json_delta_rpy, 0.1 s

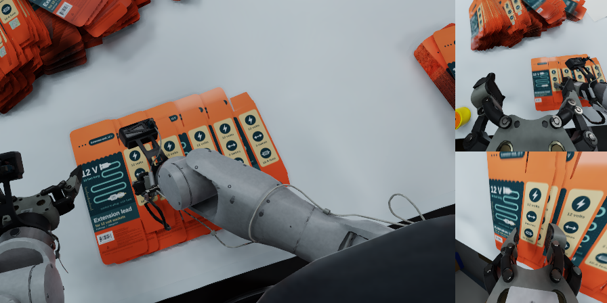R 437 156 32, 30 39 -87, 18 -92 -35, 55. L 446 303 253, 79 -6 -61, -8 -100 0, 120. Camera 196 61 1063, 24 -8 -97, -31 -95 0

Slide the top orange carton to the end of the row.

{"right": {"position": {"x": 1.0, "y": 5.5, "z": -0.4}}, "left": {"grip": 1.00}}
